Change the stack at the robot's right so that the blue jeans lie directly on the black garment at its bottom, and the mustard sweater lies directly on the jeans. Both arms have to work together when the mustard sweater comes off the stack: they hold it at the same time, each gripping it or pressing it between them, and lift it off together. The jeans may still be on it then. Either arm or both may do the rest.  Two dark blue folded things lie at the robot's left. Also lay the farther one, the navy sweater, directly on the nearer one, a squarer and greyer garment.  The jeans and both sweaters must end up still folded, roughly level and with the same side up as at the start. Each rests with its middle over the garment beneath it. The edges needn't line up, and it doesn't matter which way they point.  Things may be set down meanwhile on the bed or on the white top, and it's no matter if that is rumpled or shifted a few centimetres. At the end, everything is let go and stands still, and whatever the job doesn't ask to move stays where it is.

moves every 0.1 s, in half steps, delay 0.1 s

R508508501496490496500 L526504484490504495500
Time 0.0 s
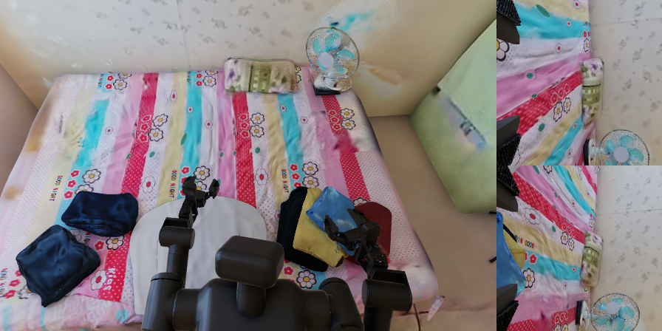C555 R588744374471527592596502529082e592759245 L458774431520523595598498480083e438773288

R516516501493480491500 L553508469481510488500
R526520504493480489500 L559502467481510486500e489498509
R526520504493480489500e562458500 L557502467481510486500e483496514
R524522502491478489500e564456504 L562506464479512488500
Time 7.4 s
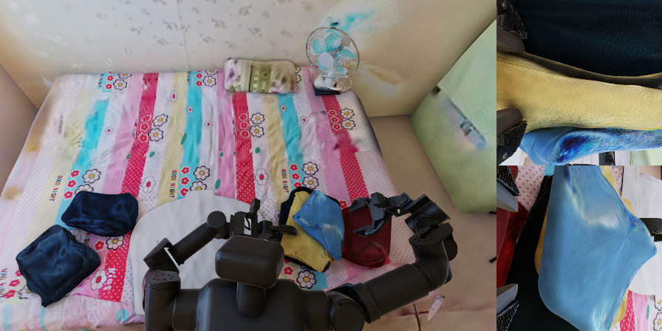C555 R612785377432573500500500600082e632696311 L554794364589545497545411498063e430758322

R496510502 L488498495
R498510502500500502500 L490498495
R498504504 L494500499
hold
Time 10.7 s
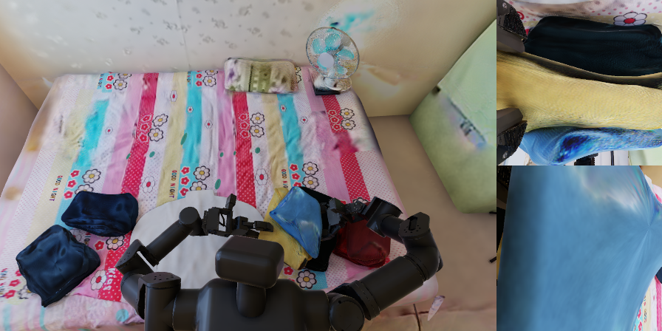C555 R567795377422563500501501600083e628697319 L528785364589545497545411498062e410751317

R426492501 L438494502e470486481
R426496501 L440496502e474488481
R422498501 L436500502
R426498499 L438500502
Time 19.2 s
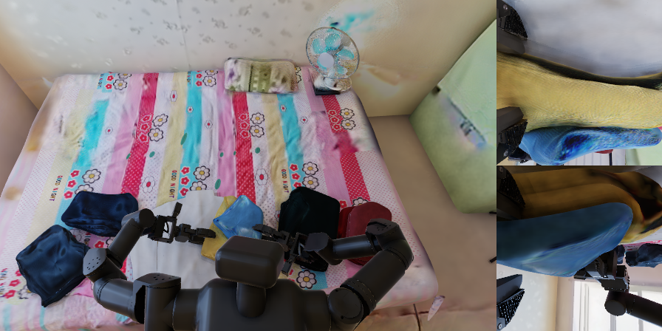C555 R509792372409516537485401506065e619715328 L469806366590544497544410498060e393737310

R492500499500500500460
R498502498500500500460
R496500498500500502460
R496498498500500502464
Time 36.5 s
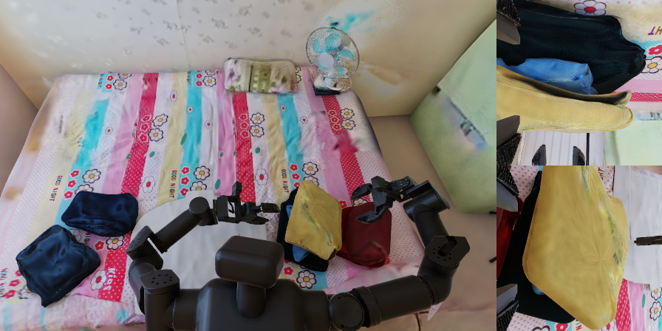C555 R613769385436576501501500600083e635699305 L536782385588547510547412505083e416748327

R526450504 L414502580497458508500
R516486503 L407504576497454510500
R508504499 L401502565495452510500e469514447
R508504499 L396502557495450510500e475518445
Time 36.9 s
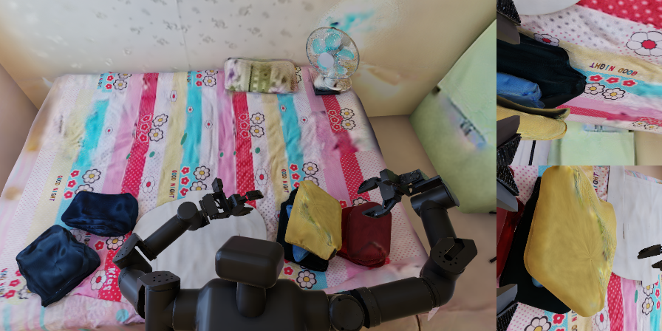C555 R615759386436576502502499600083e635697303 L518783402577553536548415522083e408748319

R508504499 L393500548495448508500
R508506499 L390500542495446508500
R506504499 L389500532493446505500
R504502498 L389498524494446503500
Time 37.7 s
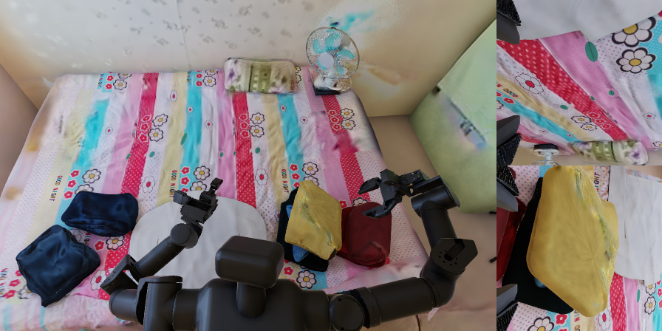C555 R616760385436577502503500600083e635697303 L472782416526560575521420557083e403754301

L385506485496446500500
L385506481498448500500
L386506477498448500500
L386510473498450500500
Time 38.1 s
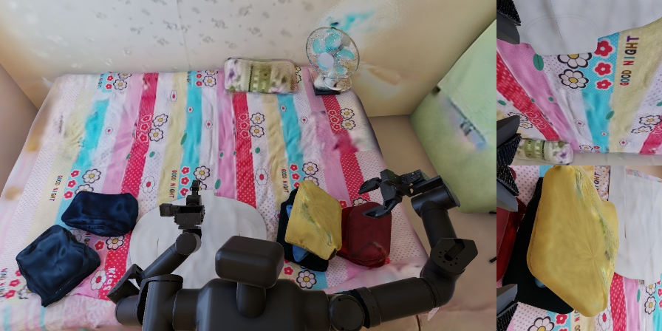C555 R616760385436577502503500600083e635697303 L447782414495561579497421561083e408759296

L388514469498450500500e530522483
L389520463498452500500e532524483
L389524461498452498500
L387526459498452500500
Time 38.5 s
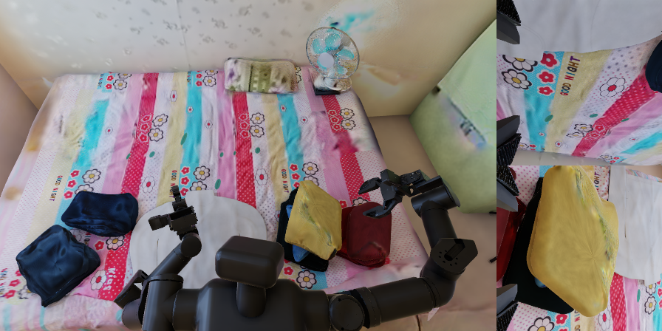C555 R616760385436577502503500600083e635697303 L424785407468562572475422557083e413763293

L389528459498454500500
L391532458498454498500
L397534458498456498500e549526487
L403534459498460500500e559528487
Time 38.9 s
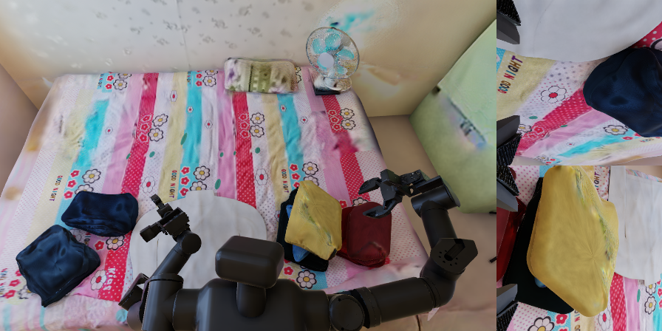C555 R616760385436577502503500600083e635697303 L402791399447563557457422546083e417765293

L408538455496462498500
L411534460498464498500
L415532464500466500500e539512512
L417534464498466498500e543510516
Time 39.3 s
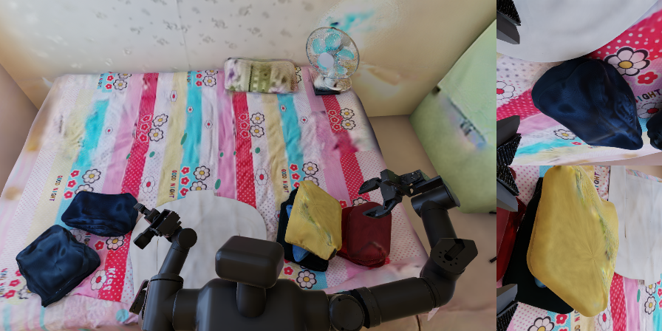C555 R616760385436577502503500600083e635697303 L384798391434564541446423534083e426769293

L452524475498478498500
L481504492500492500500
hold
hold
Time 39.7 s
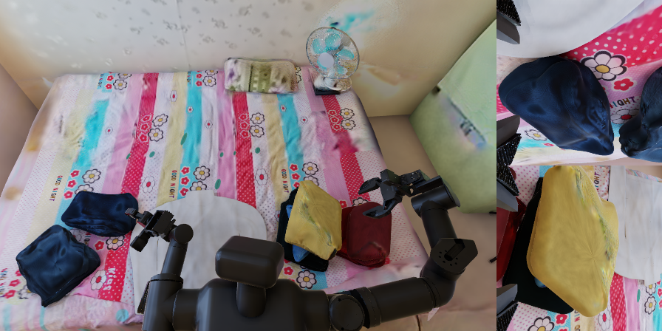C555 R616760385436577502503500600083e635697303 L376802387430564532442423527083e430770295

hold
L473510514
L449520527
L456516524
L458514524
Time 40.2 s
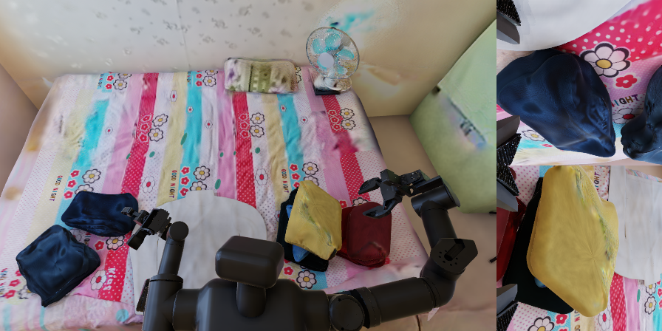C555 R616760385436577502503500600083e635697303 L370804391430564532442423527083e429769297

L447518529
L441510527
L448502523
L452502524
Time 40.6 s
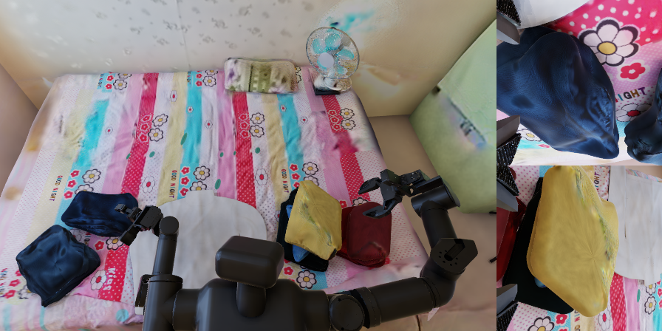C555 R616760385436577502503500600083e635697303 L360807396431565532442424527083e427767302

L452502522
L469500513
L475508510
L477516510
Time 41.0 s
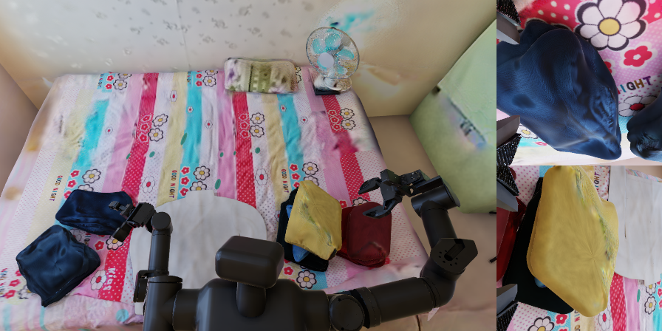C555 R616760385436577502503500600083e635697303 L352808400430564532442423527083e425765306

L481514506
L487512507
L487512507
L489510505
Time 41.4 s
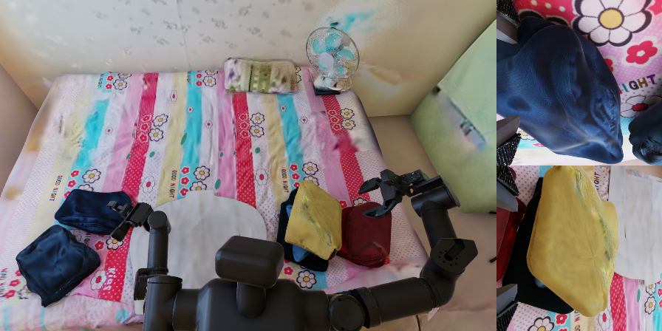C555 R616760385436577502503500600083e635697303 L349811401430564532442423527083e425764308

L491508505
L491508505
L494506503e490494501
L498502502500500500472e488496499
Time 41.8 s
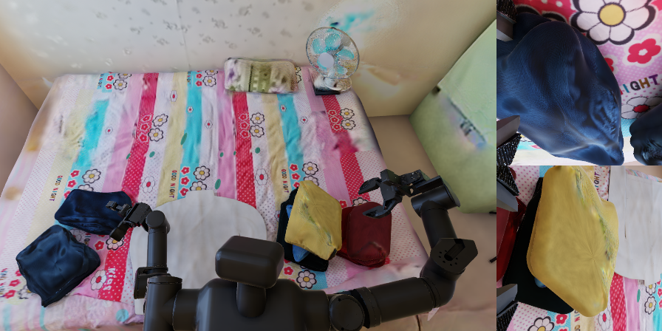C555 R616760385436577502503500600083e635697303 L347813402430564532442423527083e425764309

L502500500500502500472
L506500499500502500460
L506504497498500500460
L506504497498500500460
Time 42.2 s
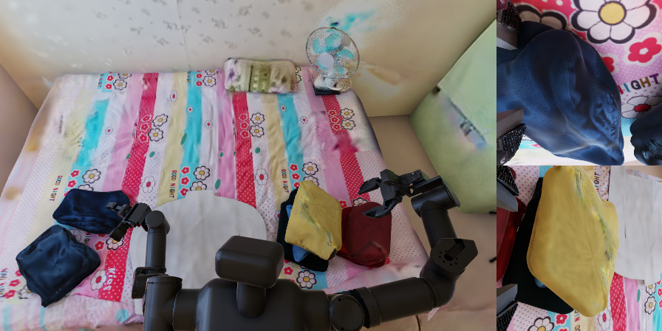C555 R616760385436577502503500600083e635697303 L347812402430564532442423527068e423763309

L508504499500500498460
L508502499500500498460
L506504499
L504504498
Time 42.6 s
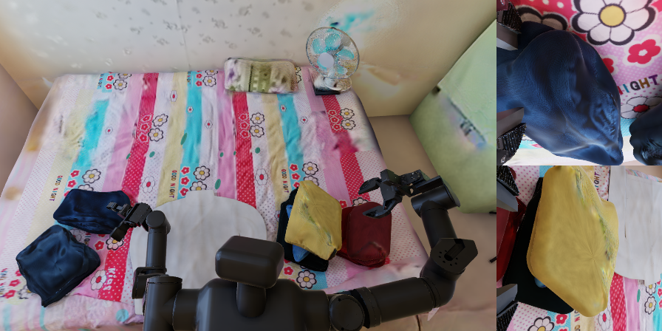C555 R616760385436577502503500600083e635697303 L348812401430564532442423527067e423763309

L504504498
L504504498
L502504500
L502504500
L502504500
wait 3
L500486500499500494490
L498470502495500489490
L488458501493502487490
L484454499493504485490
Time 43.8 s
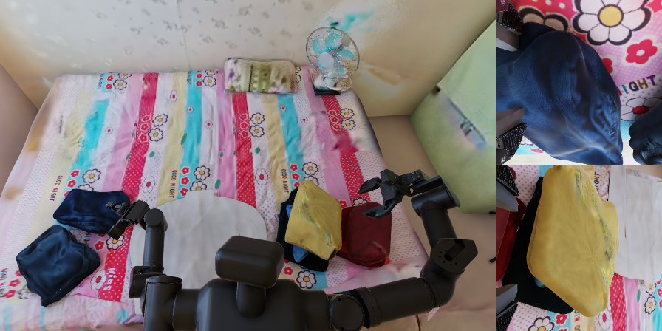C555 R616760385436577502503500600083e635697303 L348810401435570530437428529066e420762309

L477454490493508487490
L471456485493512489490
L468460481493514491490
L464462477495516493490
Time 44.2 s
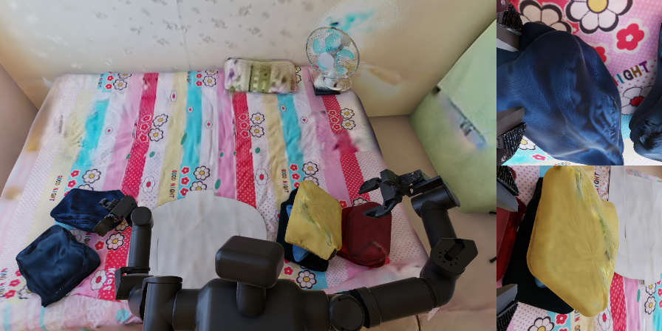C555 R616760385436577502503500600083e635697303 L345802399445578530432438538066e410757306

L464464477494516495490
L462466474492516495490
L462468476492516497490
L462468478494516497490
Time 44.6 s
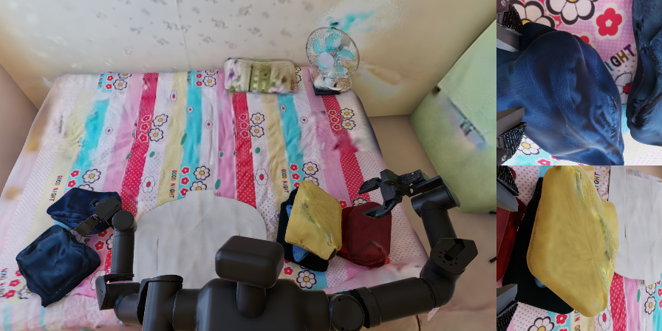C555 R616760385436577502503500600083e635697303 L340797394454583531433444550065e401753299

L462470478494516497490
L460470478492518499490
L462474478492518501490
L462476478494518501490
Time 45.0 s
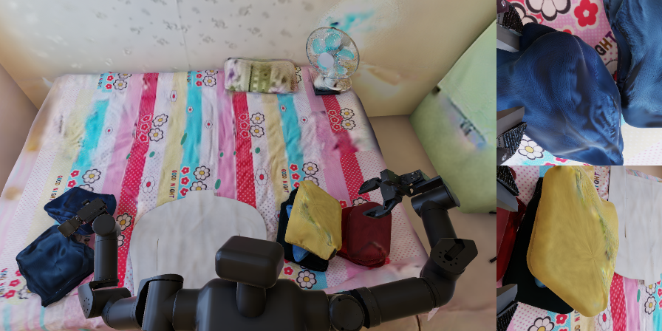C555 R616760385436577502503500600083e635697303 L334793390461586532439450561065e394747293

L462478478494518501490
L462478478494516501490
L464480479494516501490
L466480479494518501490
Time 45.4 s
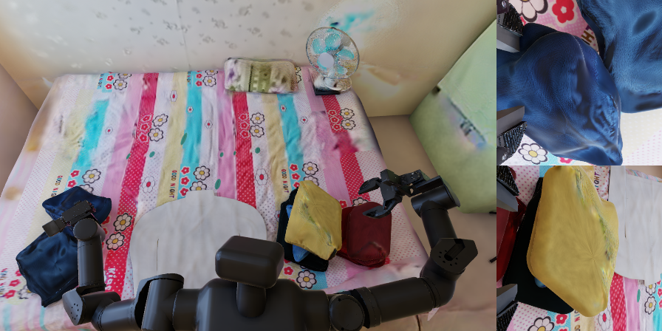C555 R616760385436577502503500600083e635697303 L329790386467588533447454571064e389742289

L466480479494518503490
L466482481494518503490e473458483
L465482483494518503490e475456488
L466482481493518505490
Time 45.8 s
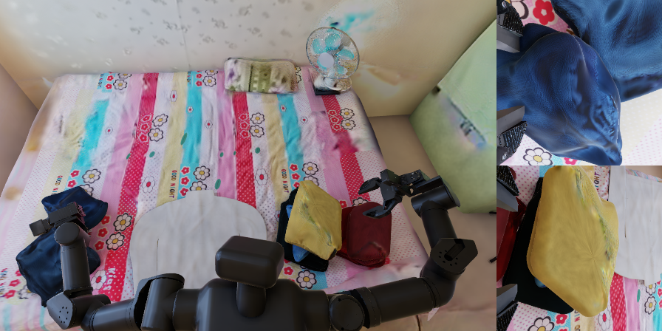C555 R616760385436577502503500600083e635697303 L323788382471590533458458580064e385735286

L465482483493518505490
L467482485493518505490
L467482483493518505490
L470482481493518505490
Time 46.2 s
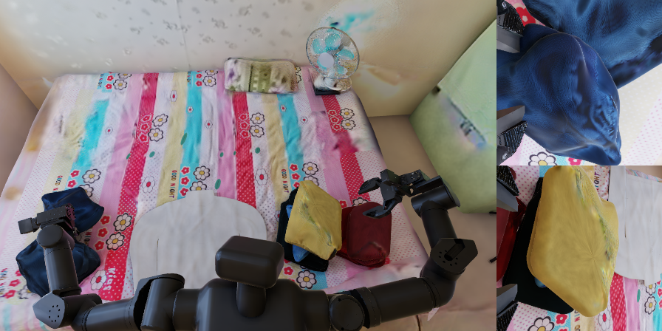C555 R616760385436577502503500600083e635697303 L317785378474591532472461588063e381727286

L470484479493518505490
L470486477493518505490
L470490473495520508490
L473492469497520508490
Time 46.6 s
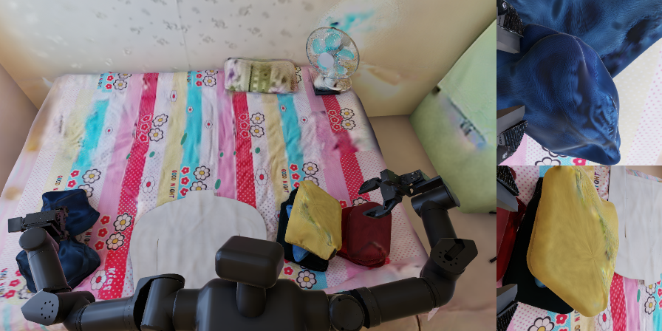C555 R616760385436577502503500600083e635697303 L312783374476592532486464592062e379721286

L471494465497518506490
L469494465497518508490
L473492461495516508490
L482490460495512506490
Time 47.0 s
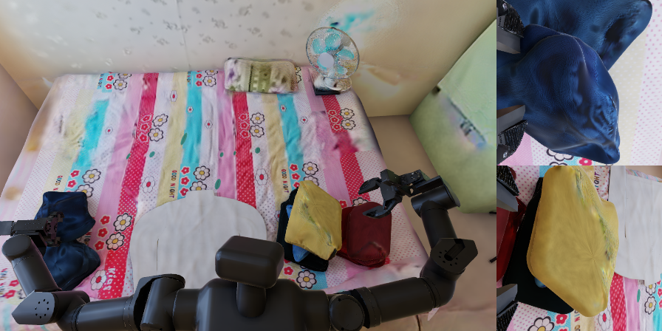C555 R616760385436577502503500600083e635697303 L309783368477591534498465594062e377717286

L485490466495510506490
L490494481498506504490
L496492484
L500492484496500504490
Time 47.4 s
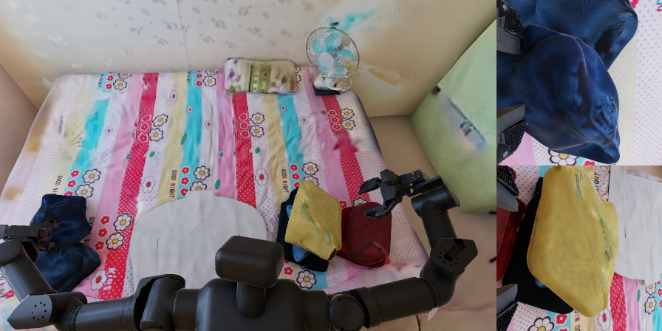C555 R616760385436577502503500600083e635697303 L307782362477592533504467594061e377716284

L499492486
L499492486
L499492486498500504490
L499492488
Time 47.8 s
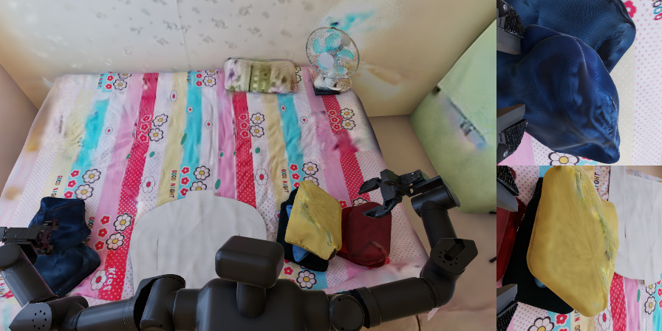C555 R616760385436577502503500600083e635697303 L308781359477592531503469595061e377718281

L499492490498502504490
L496494496
L496494500
L496494502
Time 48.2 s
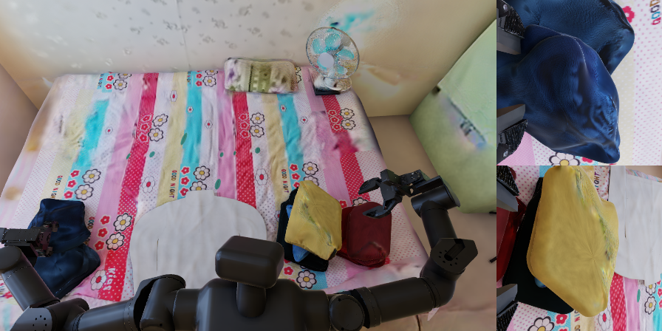C555 R616760385436577502503500600083e635697303 L308780357476592530504470595060e378719280

L496496502
L496496502
L498496502
L498496502
hold
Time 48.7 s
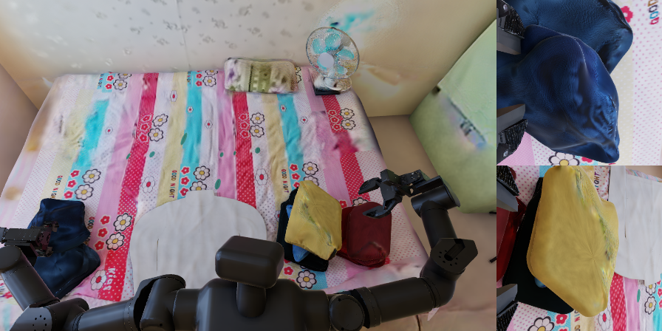C555 R616760385436577502503500600083e635697303 L308780357475592530505470595060e378719280

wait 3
L498506496508500497490
L497512490517500494490
L498516484519498492490
L497512488519498494490
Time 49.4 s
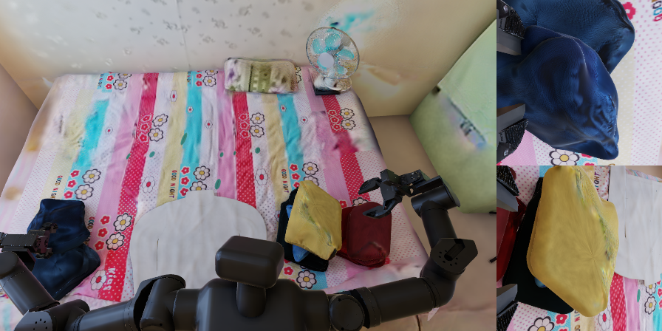C555 R616760385436577502503500600083e635697303 L307782356478590537504463593059e378720278

L497508490521500494490
L497508488519500494490
L495512486519498494460
L495512486519498494460
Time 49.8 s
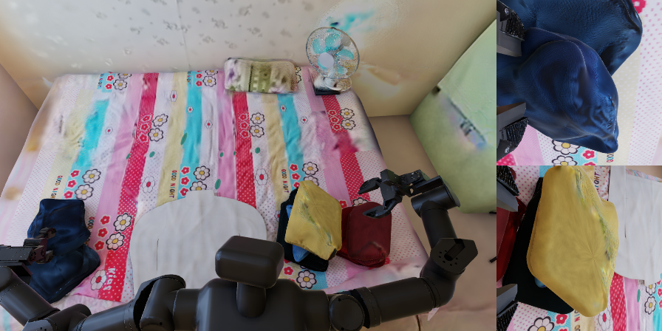C555 R616760385436577502503500600083e635697303 L307783355481585549503450587056e379723275

L498512480519496494460
L500510474518496496460
L503512464516494496490
L506510458516492496490
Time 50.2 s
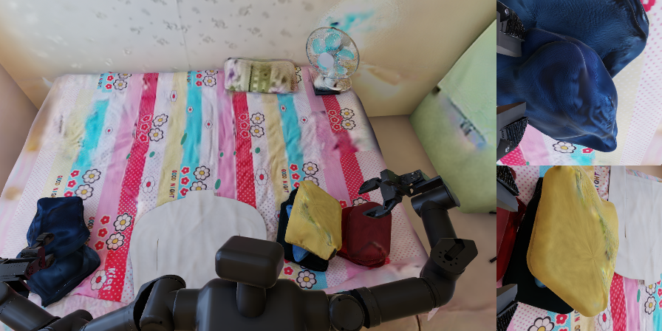C555 R616760385436577502503500600083e635697303 L307785351483578561500438579055e381726271

L508510453516490496490
L509510447514488495490
L511508447512488497490
L511508447510488499490
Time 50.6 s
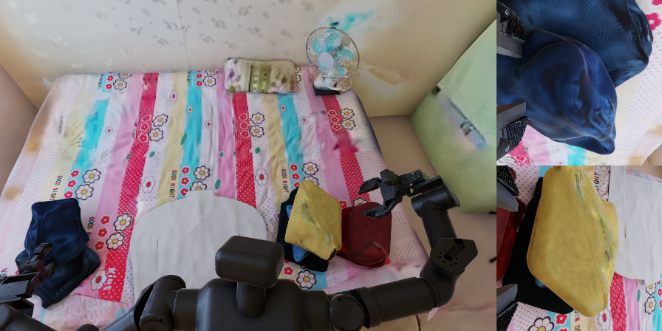C555 R616760385436577502503500600083e635697303 L309786343481571568493430571054e387734261

L511508447510486499490
L511508447510486499490
L511510447510486497490
L511510447508486497490
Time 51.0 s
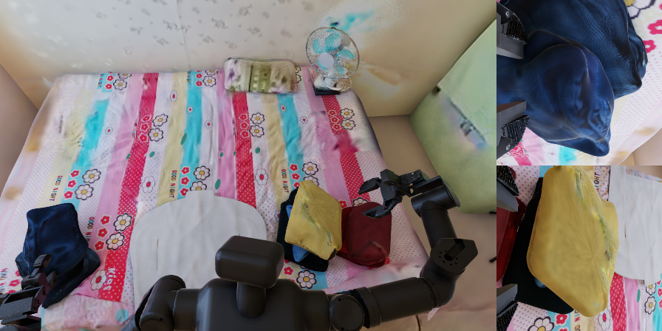C555 R616760385436577502503500600083e635697303 L312787333476565572488425565052e395741253

L505508466504492498490
L505508470504492498490
L507510469504492498490
L507512465504492498490
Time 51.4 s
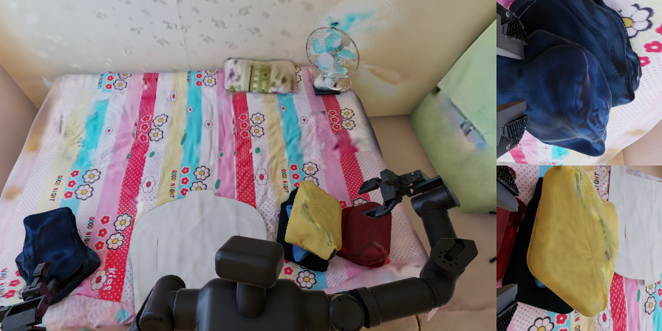C555 R616760385436577502503500600083e635697303 L313788327472562573483422560052e401745248

L504508478
L504506480500494498490e516514500
L504506480e516516500
L504508480502494498490
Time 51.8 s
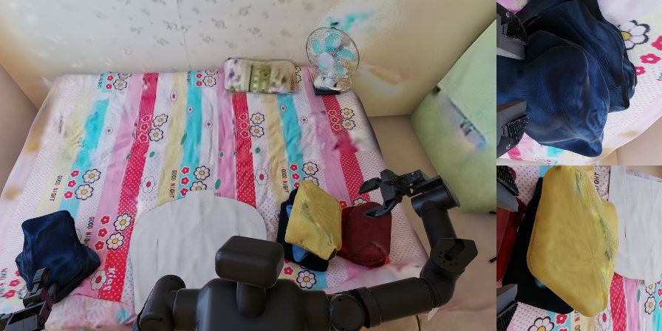C555 R616760385436577502503500600083e635697303 L314788323470561573481421558052e405747246

L504508482502496500490
L504508482502496498490
L504508482502496498490
L503506486
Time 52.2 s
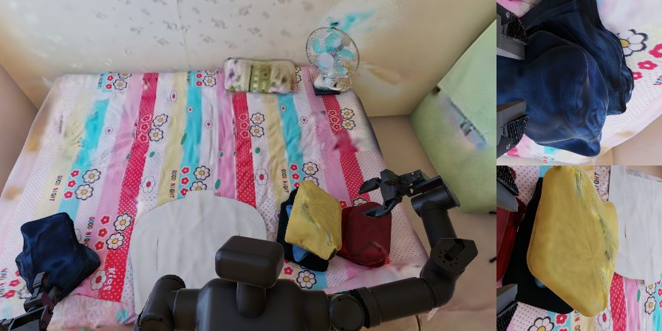C555 R616760385436577502503500600083e635697303 L315789320468560574479420556052e407749246

L501506490
L501504494
L501504494
L500504496
L500504496
L500504496
L500504496
L500504498
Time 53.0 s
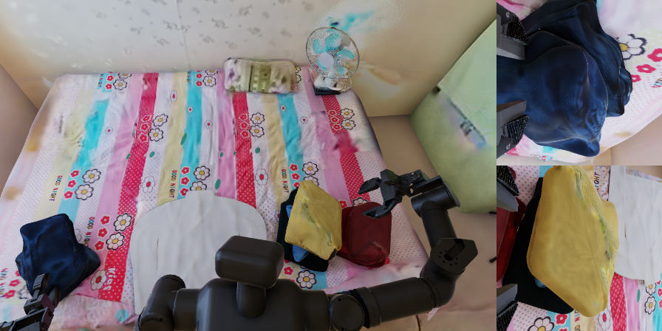C555 R616760385436577502503500600083e635697303 L315790319468560574478420555051e408750245

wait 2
L500502498
hold
L502502498500500500514
hold
L502502498500500500530
